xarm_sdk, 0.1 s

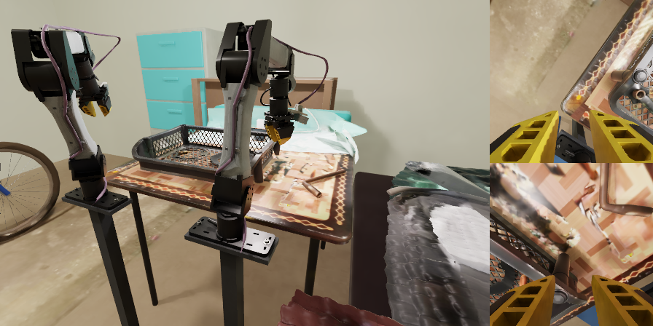R 331 -243 150, 3 -3 -100, -67 -74 1, 37. L 182 385 220, 30 20 -93, 57 -82 1, 31. Camera -414 -449 373, 85 37 -37, 40 -92 -1
right.set_servo_cartesian([331.0, -243.5, 149.5, 179.6, -2.6, -42.4])
right.set_gripper_position(329)
left.set_servo_cartesian([182.5, 384.7, 220.2, 179.5, -21.4, 35.1])
left.set_gripper_position(280)

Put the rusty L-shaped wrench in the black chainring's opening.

right.set_servo_cartesian([351.0, -288.0, 143.5, 179.9, -6.7, -39.9])
right.set_gripper_position(324)
left.set_servo_cartesian([182.6, 384.7, 220.3, 179.5, -21.4, 35.1])
left.set_gripper_position(285)
